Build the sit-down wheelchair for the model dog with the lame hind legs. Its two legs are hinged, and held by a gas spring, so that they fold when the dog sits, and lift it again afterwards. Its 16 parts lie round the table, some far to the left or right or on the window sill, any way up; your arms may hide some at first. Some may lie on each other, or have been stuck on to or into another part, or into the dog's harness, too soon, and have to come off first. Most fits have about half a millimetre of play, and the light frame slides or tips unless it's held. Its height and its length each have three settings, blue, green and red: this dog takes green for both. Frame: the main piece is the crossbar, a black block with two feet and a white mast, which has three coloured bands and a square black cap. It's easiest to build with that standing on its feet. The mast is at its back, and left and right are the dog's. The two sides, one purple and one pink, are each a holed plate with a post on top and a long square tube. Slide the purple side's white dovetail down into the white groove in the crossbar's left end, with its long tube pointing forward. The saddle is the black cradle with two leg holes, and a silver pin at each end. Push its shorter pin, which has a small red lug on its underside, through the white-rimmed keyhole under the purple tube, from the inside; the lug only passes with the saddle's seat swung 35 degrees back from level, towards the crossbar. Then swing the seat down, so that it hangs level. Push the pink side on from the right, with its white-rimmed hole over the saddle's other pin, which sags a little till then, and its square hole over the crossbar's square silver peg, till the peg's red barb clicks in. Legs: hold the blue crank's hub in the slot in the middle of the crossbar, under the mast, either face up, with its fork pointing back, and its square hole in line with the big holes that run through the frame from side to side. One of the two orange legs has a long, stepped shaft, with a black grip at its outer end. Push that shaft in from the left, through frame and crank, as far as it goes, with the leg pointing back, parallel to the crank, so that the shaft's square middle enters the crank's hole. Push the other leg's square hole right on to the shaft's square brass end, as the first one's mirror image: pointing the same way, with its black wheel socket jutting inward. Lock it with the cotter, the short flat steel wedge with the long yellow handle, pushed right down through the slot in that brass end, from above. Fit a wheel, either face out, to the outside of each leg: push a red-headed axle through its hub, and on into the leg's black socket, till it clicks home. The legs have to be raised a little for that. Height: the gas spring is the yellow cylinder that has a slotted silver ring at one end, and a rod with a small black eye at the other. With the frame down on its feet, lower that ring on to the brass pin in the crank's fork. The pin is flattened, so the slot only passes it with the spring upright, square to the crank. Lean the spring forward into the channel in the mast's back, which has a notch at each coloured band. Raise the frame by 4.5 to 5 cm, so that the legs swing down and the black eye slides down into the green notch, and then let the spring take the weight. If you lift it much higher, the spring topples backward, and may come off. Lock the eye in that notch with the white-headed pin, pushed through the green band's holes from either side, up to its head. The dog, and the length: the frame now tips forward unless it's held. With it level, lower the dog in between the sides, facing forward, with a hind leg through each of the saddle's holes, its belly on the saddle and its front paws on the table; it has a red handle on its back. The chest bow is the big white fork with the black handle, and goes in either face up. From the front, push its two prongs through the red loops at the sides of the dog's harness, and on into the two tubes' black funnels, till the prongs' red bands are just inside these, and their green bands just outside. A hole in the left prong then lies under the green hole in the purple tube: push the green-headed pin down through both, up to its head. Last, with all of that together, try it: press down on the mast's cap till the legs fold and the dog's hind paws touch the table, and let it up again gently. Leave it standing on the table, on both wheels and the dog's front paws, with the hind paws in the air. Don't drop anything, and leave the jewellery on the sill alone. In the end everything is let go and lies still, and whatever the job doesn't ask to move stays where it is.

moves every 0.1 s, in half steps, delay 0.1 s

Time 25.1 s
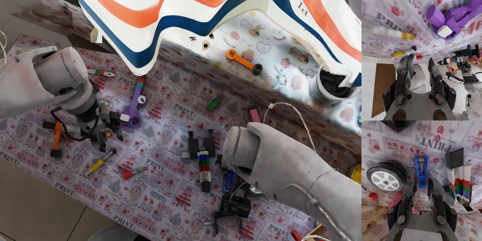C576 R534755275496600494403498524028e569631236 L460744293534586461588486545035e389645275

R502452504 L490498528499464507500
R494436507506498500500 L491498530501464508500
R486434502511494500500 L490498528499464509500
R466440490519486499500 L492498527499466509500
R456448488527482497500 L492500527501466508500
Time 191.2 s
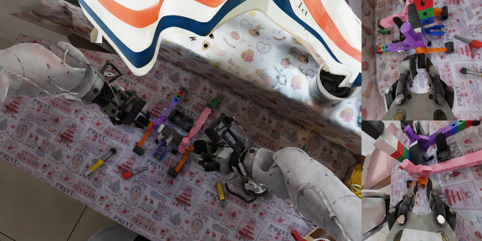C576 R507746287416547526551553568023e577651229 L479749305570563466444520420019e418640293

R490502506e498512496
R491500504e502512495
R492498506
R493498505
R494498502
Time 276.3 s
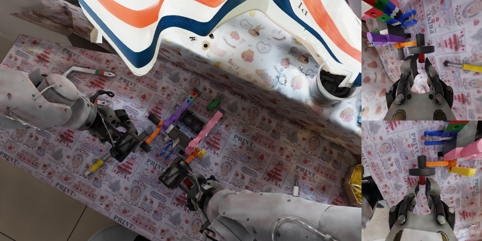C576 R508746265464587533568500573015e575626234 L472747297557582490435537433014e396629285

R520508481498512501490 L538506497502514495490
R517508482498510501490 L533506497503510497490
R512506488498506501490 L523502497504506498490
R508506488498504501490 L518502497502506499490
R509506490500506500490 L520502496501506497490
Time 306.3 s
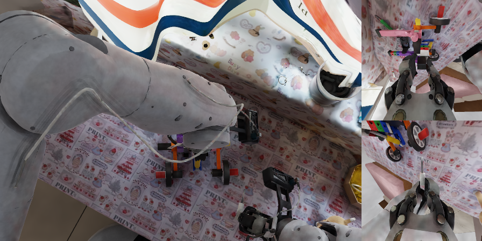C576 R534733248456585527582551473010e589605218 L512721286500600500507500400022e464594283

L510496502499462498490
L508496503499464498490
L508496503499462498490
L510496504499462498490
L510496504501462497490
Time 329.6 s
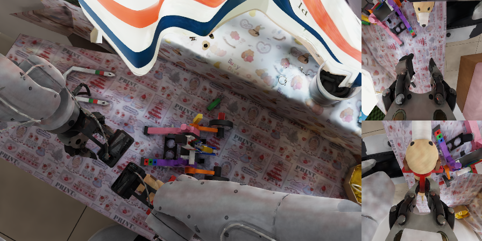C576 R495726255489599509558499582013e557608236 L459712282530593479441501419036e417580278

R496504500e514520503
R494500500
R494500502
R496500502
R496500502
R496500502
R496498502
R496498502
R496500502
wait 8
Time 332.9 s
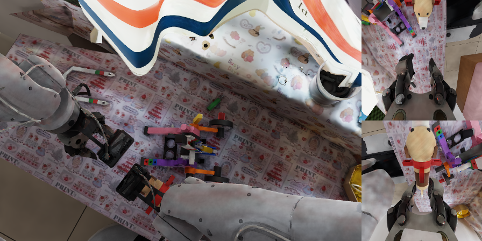C576 R498721254486599508554501584030e564607234 L459712282530593479441501419036e417580278

R531466533503488503500
R527470539504486505509
R530466546503474507509
R530470551504482505506
R521476556504484505500 L494500490
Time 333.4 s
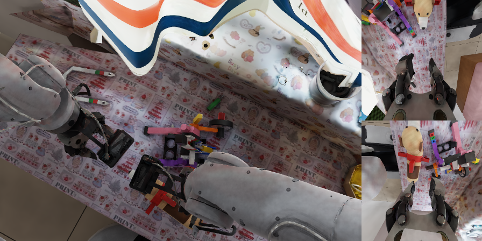C576 R505713263479598507537501593039e571601229 L459712282530593479441501419036e417579277

R513476564502476506500 L487500479
R511482552503486503500 L488500481
R500492552503490503500 L489500483
R488498559500482506500 L487502479
R491498556502488506500 L490502480
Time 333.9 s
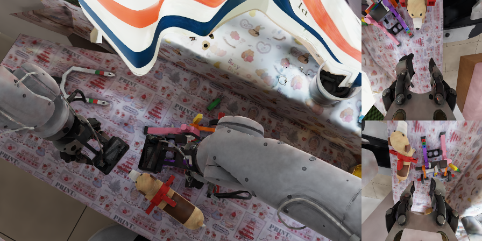C576 R506709277474596504520502598039e570603230 L456712278530593479441501419036e416579276

R486500556502490504500 L506500478502500504496
R480500562502484504500 L519498473
R482500557502486506500 L522498474501502502500
R490500528502494504500 L534498473502500504500
R497500508 L553498465505500507500
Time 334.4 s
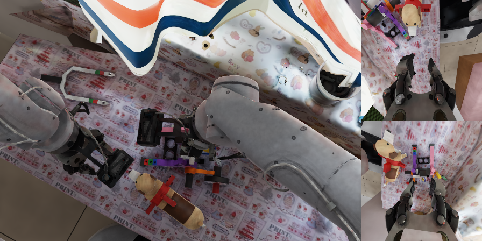C576 R503709289470595502511501599039e566609234 L460712273528594482442501418033e419578276

L550498464504504505500
L549498462502504504500
L556500462504502505500e537508515
L548500465e531508513
L549498462502502504500
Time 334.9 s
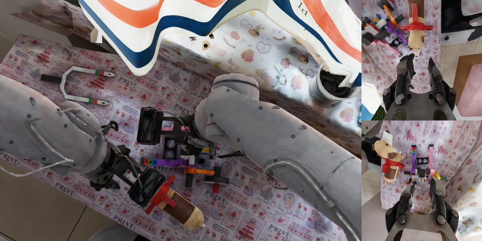C576 R503709289470595502510501599039e566609234 L474712264524596485441502419033e428578279

L556498462504500505500
L549498462502504504500
L543504467502504504500
L544508475504502505500
L540506477
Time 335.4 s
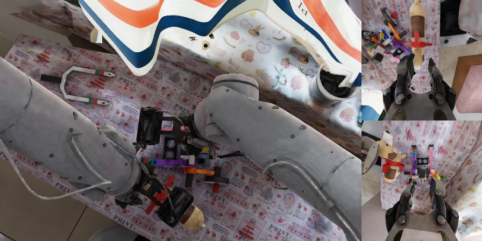C576 R503709289470595502510501599039e565609234 L484712258520597488442502419033e438580281

L528504484
L519512494503502501500
L516516498
L514516496502500504500
Re506510500 L510514498
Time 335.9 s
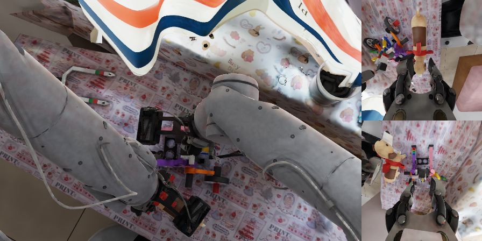C576 R503709289470595502510501599039e566609234 L491715255518598490441502419033e447583283

Re507510501 L511510500
L508510499
L508510499
L508510499
L509508501
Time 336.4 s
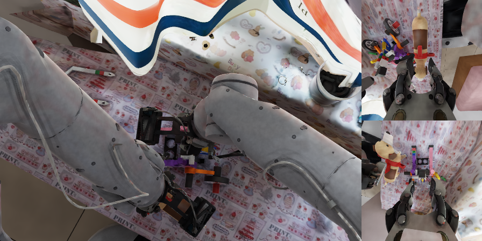C576 R503709289470595502510501599039e566610234 L493717255518598490441502419033e450586284

L504504500
hold
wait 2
R499506498 L502506499
R497510499 L503510501
R495512498 L503512501501500502500
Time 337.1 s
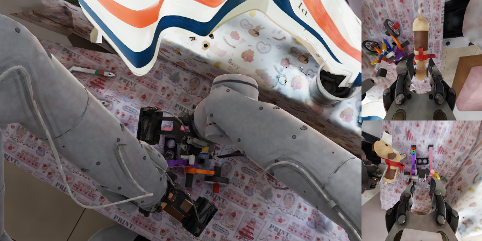C576 R503710289470595503510501599039e566611235 L494718255518598490441502419033e451587284

R495512498 L503512501
R495510498 L502510499
R497512499 L503510501498500501500
R496512500 L503512501
R495514498 L503512501
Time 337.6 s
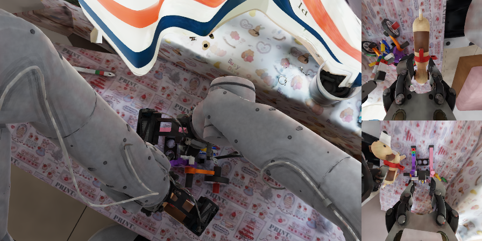C576 R502712289470595503511501599039e566612235 L494721255517598490441502419033e454589285

R495512498 L502512499
R497512499 L502512499
R496512500 L502512499
R496512500 L500512500
R497508497 L500508500
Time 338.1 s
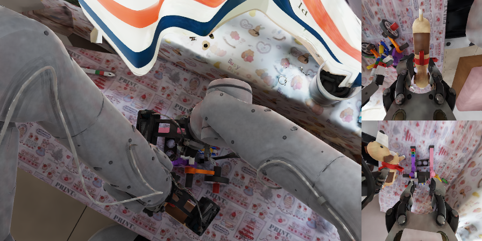C576 R501715289470595503511501599039e565614236 L495724255517598490441501419033e455592286

R497510499 L500510500
R496512500 L502512499
R495514498e503518503 L501514497
R497508497e507516501 L499508498
R495506498 L500508500
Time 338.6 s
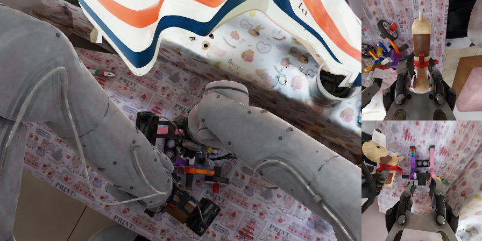C576 R501718288470596502510501599039e565617237 L495726255517598489441501419033e457594286

R496508502 L500510500
R496512500 L502512499
R496508500 L500508500
R497504499502500499461 L500504500498500501467
R499502498502500499461 L500502500501500502468
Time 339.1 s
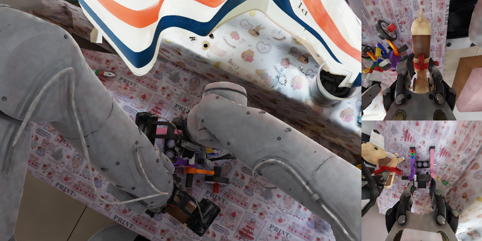C576 R500719289470595503511500599026e565618237 L496728254517598489441501419019e458596287

R498500496500498500475 L500502500500500500481
R499500498500498500480 L498502501500500500488
R499500498499500498480 L498500501500500500488
R499500498499500498480 L498500501500500500488
hold
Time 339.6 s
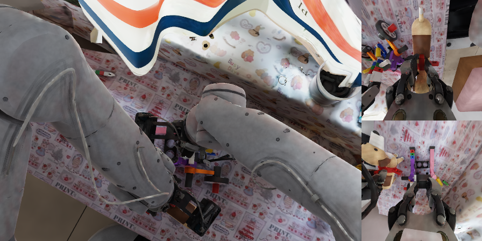C576 R500719289471596503511500599021e564618237 L496728254516598489441501419013e458596287

hold
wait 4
Re483478501
Re461456501
Re448450500
Re441452498
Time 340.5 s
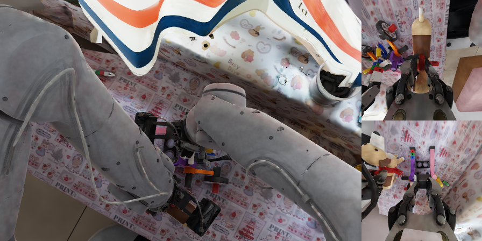C576 R500719289470595503511500599021e560613237 L496728255517598489441501419013e458596287

Re438456497
Re438464496
hold
hold
hold
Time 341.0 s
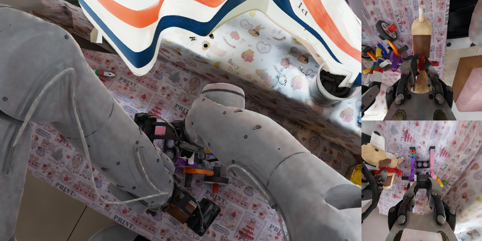C576 R500719289471596503511500599021e548605236 L496728255517598489441501419013e458595287

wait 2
R510490504502506510490 L492488501
R519482509505512517490 L486472502
R527476513504518520490 L482464503
R526476511504518520490e581506486 L480464508
R524478512504516520490e585510485 L469468515499500498490
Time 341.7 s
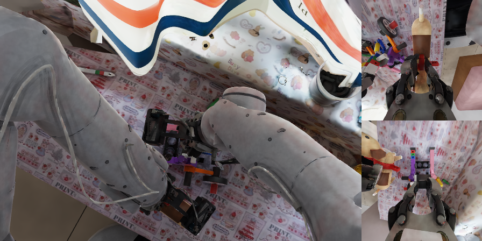C576 R505716290461592509519499598021e557603234 L491723256516598490441501419013e452590285

R521480509504518524490 L462470518498500496490
R517482504505516524490 L457470522497500497490
R519484499507516521490 L455470523497500497490
R517484489507516521490 L457470526498498496490
R513484479507516521490 L456470525498498496490
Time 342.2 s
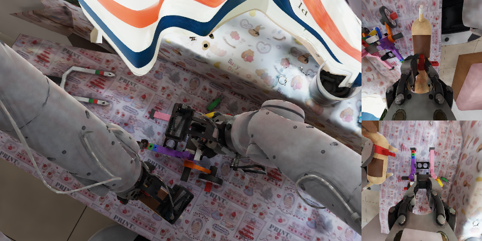C576 R510713290447582519533499594021e573604230 L480715261518598487441500419013e438581282

R508484473507516521490 L456470525498498494490
R507486469506516519490 L456470525
R495490467505516511490 L456472525498498496490
R483492468502516506490 L459470526498500496490
R473492466500514504490 L466472527497498497490
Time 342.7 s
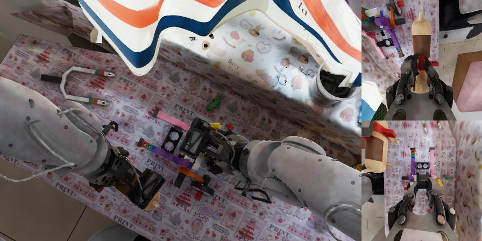C576 R511711282442575532547499588021e582603224 L468708267521597485441500419013e425575275

R470494465499512503490 L474474532498498496490
R473494466501512502490 L488476540500498496490
R473494466501514502490 L500478541498500494490
R473494466500512504490 L515482546
R471492467500508504490 L525484550500498496490
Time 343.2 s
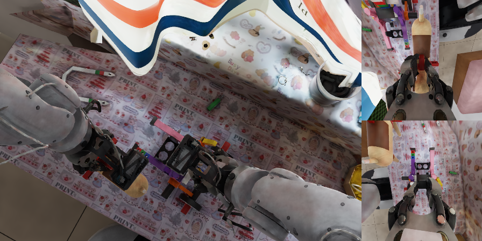C576 R506711275447575538557499582021e582602223 L464703274523596482441499419013e419572270

R472494468 L537486547498500494490
R473496470 L539488547
R480496482 L527492530
R483500485 L521502519
R482502483 L519510516498500496490
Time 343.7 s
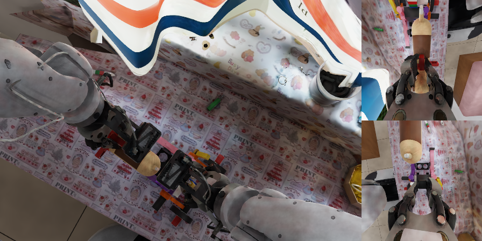C576 R502711269447575540559499580021e582602223 L471701284526595481442500419013e421573273

R483500485 L514520514
R487500490 L509524505
R492500497 L506522500
R494500496 L504512500
R495500498 L505510502
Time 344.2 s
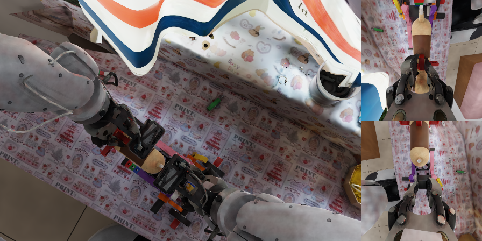C576 R501711267447575540559499581021e582603224 L472706286527594480442500419013e423577277

R495500498 L505510502
R495500498 L505510502
R495500498 L505510502
R495498498 L504510500
R495498498 L504510500
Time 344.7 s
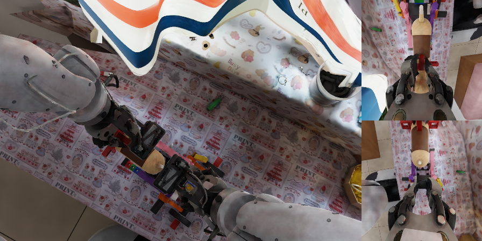C576 R500711267447575540559499581021e582603224 L472709286527594481442500419013e424579279

R496498500 L505506502
R497498499 L505502502
R497498499 L505498502
L505498502
L505498502
L505498502
L505498502
L505498502
L505498502
